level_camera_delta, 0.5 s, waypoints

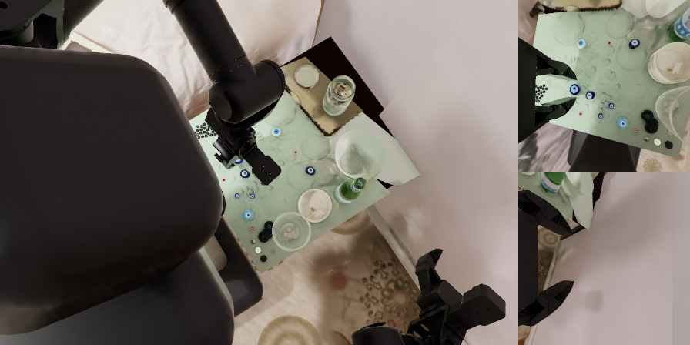R 406 826 -28, 55 59 59, 73 0 -68, 94. L -53 957 232, 0 100 0, -74 0 -67, 40. Camera 986, 0 98 19, 100 0 0

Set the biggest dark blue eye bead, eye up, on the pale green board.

L498517499500500500502
